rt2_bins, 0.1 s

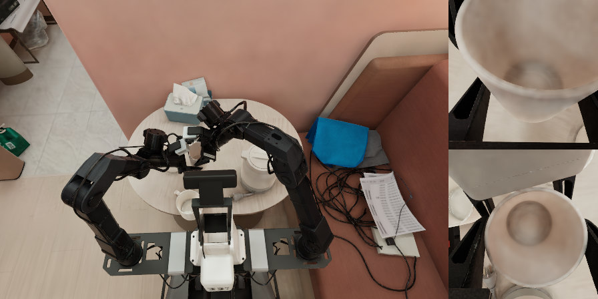R 278 61 218, 5 58 -81, 100 -4 3, 75. L 278 68 169, 20 -87 -45, -98 -21 -4, 71. Camera -162 -13 963, 52 -2 -86, -3 -100 0

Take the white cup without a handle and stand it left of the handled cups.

0 128 128 128 128 128 129 94 128 128 128 128 128 128 110
